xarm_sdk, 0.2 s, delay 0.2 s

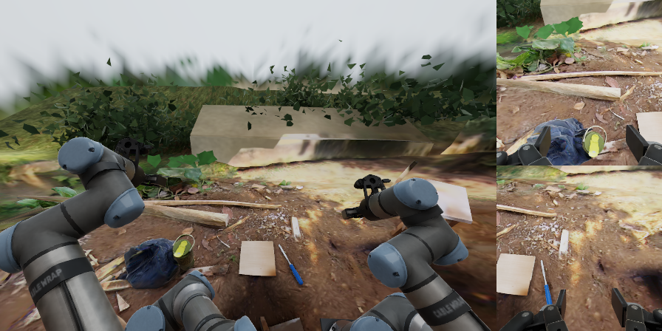R 353 -342 497, 35 1 -94, 12 -99 3, 57. L 374 388 600, 46 -1 -89, -2 -100 0, 88. Camera -61 52 1169, 69 0 -72, 4 -100 3
right.set_servo_cartesian([352.7, -341.5, 496.6, 178.1, -20.4, 7.8])
right.set_gripper_position(549)
left.set_servo_cartesian([374.2, 388.4, 600.3, 179.9, -27.6, -1.2])
left.set_gripper_position(850)

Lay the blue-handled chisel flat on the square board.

right.set_servo_cartesian([321.0, -281.0, 351.2, 177.8, -9.9, 16.1])
right.set_gripper_position(545)
